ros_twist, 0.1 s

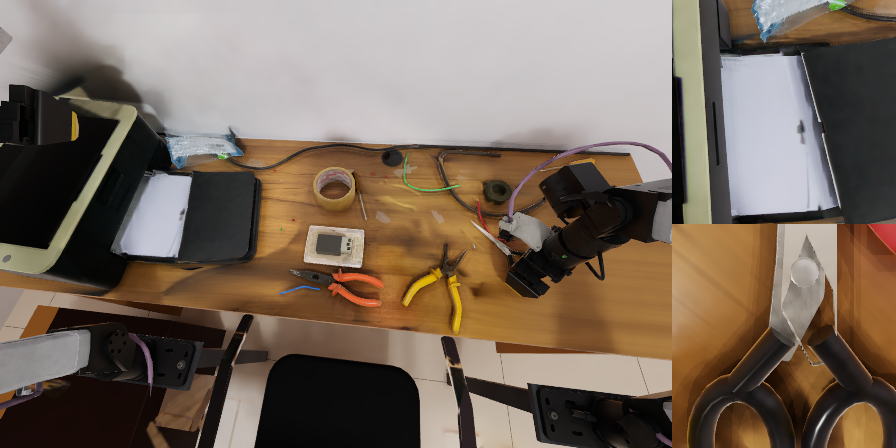R 244 -332 13, -3 -1 -100, 73 -69 -1, 86. L 277 443 319, 48 1 -87, -2 -100 -2, 94. Camera 54 4 559, 42 10 -90, 11 -99 -6

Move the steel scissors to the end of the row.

right_twist: {linear: {x: -0.011, y: -0.001, z: -0.003}, angular: {x: -0.01, y: 0.06, z: 0.00}}
right_gripper: {position: 0.086}
left_twist: {linear: {x: 0.000, y: 0.000, z: 0.000}, angular: {x: 0.00, y: 0.00, z: 0.00}}
left_gripper: {position: 0.094}
